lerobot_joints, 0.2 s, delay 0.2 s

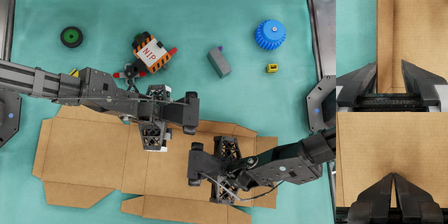R joints 27 14 36 -25 25 55, -140 -106 17, 4 34 -94, 99 -11 0, 0. L joints -4 21 19 1 24 1, -27 -12 40, -2 -43 -90, -100 8 -2, 30. Camera -160 13 786, 22 -2 -98, -1 -100 2
{"right_j1.pos": 26.8, "right_j2.pos": 14.0, "right_j3.pos": 35.6, "right_j4.pos": -25.1, "right_j5.pos": 25.2, "right_j6.pos": 54.7, "right_grip.pos": 0, "left_j1.pos": -3.7, "left_j2.pos": 20.9, "left_j3.pos": 19.4, "left_j4.pos": 0.9, "left_j5.pos": 24.2, "left_j6.pos": 0.5, "left_grip.pos": 46}

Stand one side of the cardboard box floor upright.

{"right_j1.pos": 26.8, "right_j2.pos": 14.4, "right_j3.pos": 35.5, "right_j4.pos": -24.9, "right_j5.pos": 25.2, "right_j6.pos": 54.5, "right_grip.pos": 0, "left_j1.pos": -4.2, "left_j2.pos": 21.0, "left_j3.pos": 19.2, "left_j4.pos": 2.4, "left_j5.pos": 24.1, "left_j6.pos": -0.4, "left_grip.pos": 45}
